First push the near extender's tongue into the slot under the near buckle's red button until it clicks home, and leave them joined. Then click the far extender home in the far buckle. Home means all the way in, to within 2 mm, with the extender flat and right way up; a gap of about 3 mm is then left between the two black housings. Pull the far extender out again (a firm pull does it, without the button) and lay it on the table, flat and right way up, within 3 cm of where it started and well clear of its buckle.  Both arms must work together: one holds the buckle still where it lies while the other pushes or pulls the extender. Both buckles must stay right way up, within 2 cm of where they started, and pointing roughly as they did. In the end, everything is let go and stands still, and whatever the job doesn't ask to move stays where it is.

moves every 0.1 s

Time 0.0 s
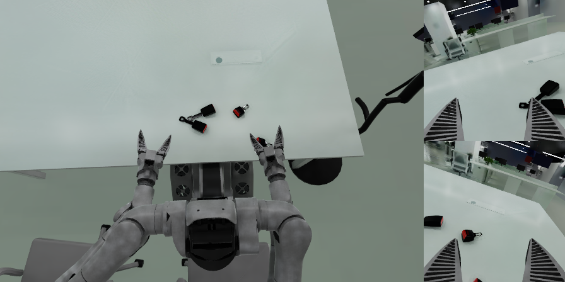C573 R555773346495539592594472517119e540732185 L431769343501538592596525489119e380707201

R500502500498497502500 L503502502499503500500
R500504500496494503500 L506504503498506500500
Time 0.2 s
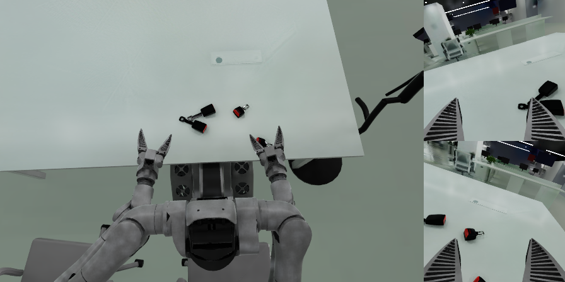C573 R555775345491541591594474521119e542735186 L432769344504538592596525486119e380707201

R500506501492488506500 L511511505495512499500
R499508502488483509500 L516517507492518499500e501499498
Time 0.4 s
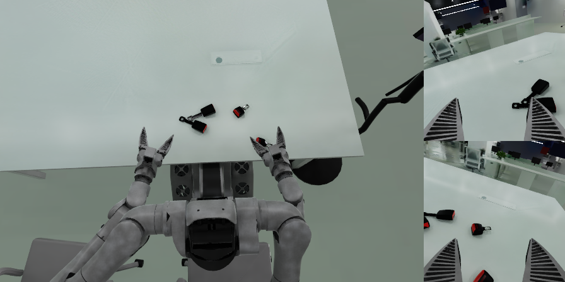C573 R555777344480548585593481532119e548744193 L436771345514542590594523474119e379705201

R499508505485478509500 L519521510490522501500e496506509
R498509506482473509500 L519520514490524501500
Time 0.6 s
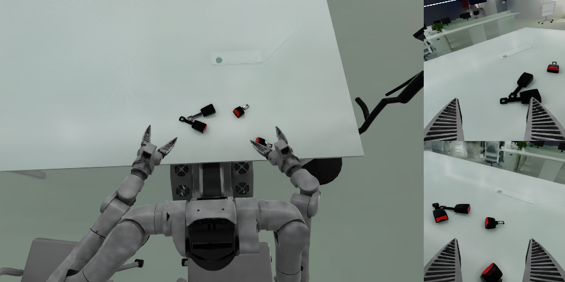C573 R554781343462557573586493550119e563757208 L440776347529549582588520457119e378706204

R500509507481471506460 L522519516490527502460
R503509508480470503460e617481584 L523519516491528504460
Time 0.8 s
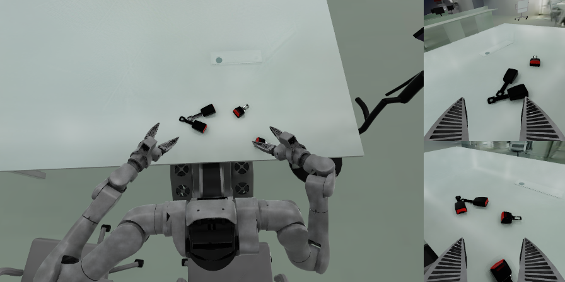C573 R553783343445564555574506567086e585760226 L445780350544555571578517439087e373705215

R506511506479469500478e606454582 L523518517491528506476e481492573
R509514503477467497500e592432586 L524517517492528506500e487486581
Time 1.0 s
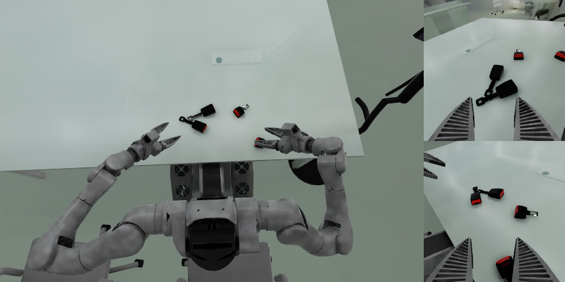C573 R553785343438568538563514577076e600754237 L449784352553560560567514427074e369704225

R510514503479468492500e572418587 L523516519493528507500
R515513505482469487500e553410589 L523515520494528508500
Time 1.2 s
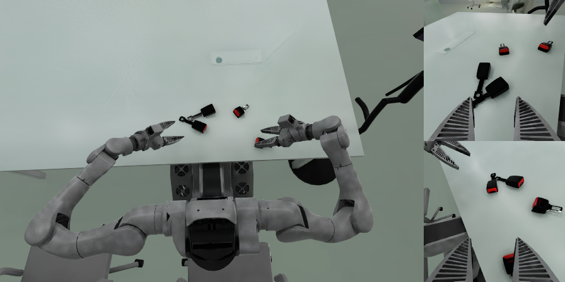C573 R551791341434574507540528587076e614739256 L456791354562567541547510412074e368699245

R518511508488476480500e531425578 L523514520495529509500
R523507514494481476500e515442568 L521507529497531510500e511554576
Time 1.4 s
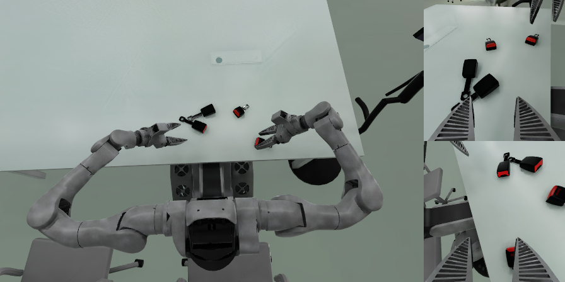C573 R552795339442581491530532590076e618728269 L459796353564570531537506407074e368700255

R520503517500487472500e505460557 L525505537498538513500e521571591
R518504518503490468500e499469554 L537509541497545515500e536571617
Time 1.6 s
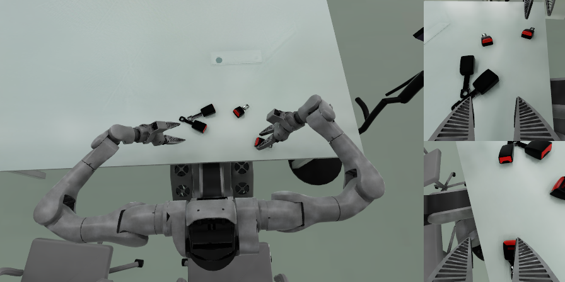C573 R554798339453587485528530591076e619724276 L457799355565572525530506405074e368706258

R515504517505491465500e493473557 L552510543496553517500e554559643
R512504518507492463500e486474564 L563511543497561521500e571525667
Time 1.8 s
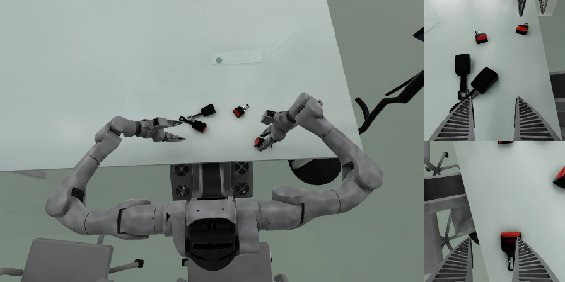C573 R556802339468593483528527592076e617722283 L460803358567573516520503402074e370715266

R509503520508493461500e479468573 L566509541499564523500e584489675
R512501522508491462500e473421588 L560508539501565527500e597457675
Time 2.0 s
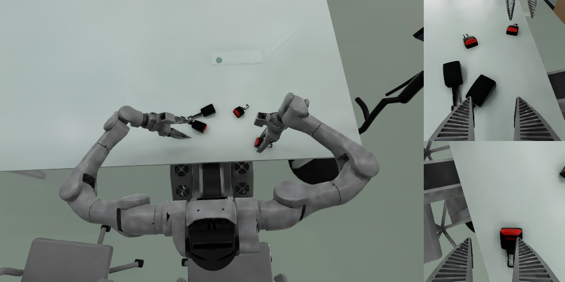C573 R556804338478596482529524593076e616720289 L466805360569573507508501400074e373721276

R511495524510494467500e470405585 L540502535504556527500e586442648
R524494522510495463500e456393590 L520499533507548527500e580435621
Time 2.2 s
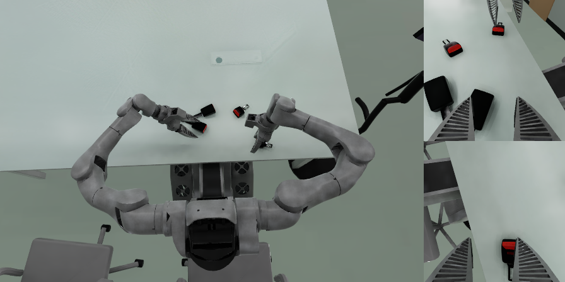C573 R547807339486597483527521594076e611713301 L478809361564576487481499402074e384719298

R540494521511496458500e440390591 L504496533508539525500e571436593
R553492521510497459500e440403576 L493489534509525518500e550445560
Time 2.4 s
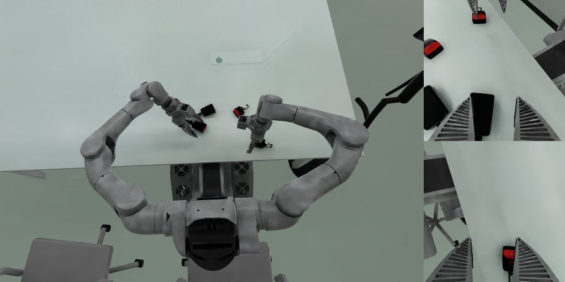C573 R545809339496599484527516595076e605704311 L479811363548584476460497408074e393710312

R558490521510499462500e443419560 L495482531508511508500e525462527
R554485523509499470500e457439540 L500486516504502501500
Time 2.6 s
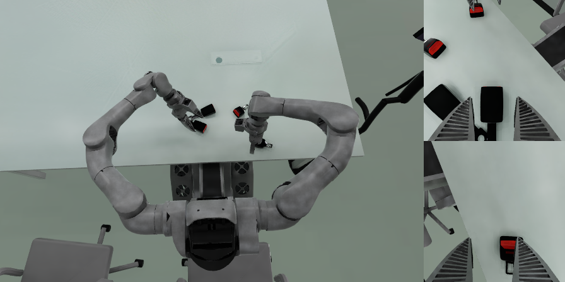C573 R552809339514598487529508595076e597694320 L478808369543587477455499411074e398704318

R540484522508499480500e472460522 L501495505
R512487520506498493500 L500498502
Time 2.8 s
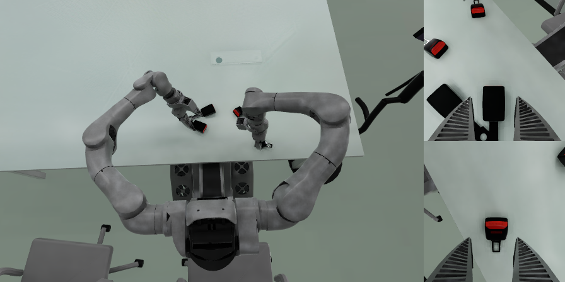C573 R558806344525597493528500596076e592687324 L478807369543588478455500411074e398703318

R501496505
hold
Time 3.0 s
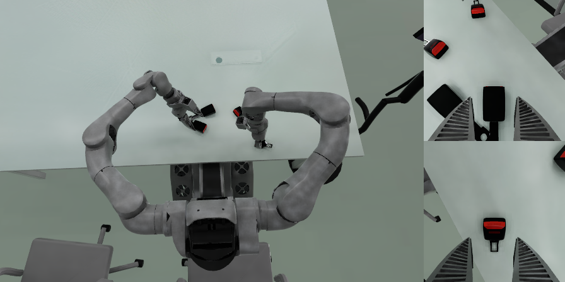C573 R558805344525597494528499596076e592687324 L478807369543587478455500411074e398703318

hold
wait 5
R500505500 L500504500
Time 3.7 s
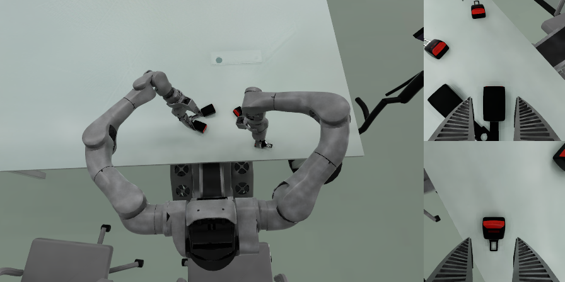C573 R559805345526596494528498596076e592687324 L478807370543587478455500411074e398703318

R500509500 L500508500
R499518499 L500517499
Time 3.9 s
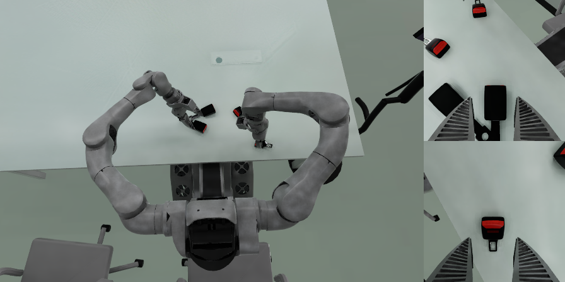C573 R559807345526596494528498596076e591687324 L478808370544587478455500411074e398703318

R498524499e492499505 L500525498e512500507
R498524499e491494506 L499525498e513498508
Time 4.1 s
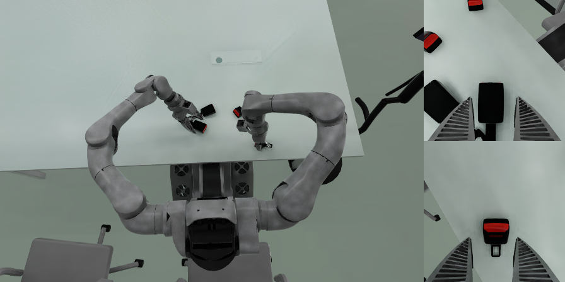C573 R560813343527596493528499596076e590688325 L477815368543587477455499411074e400704319

R495517505 L501513505
R496511504 L502507504
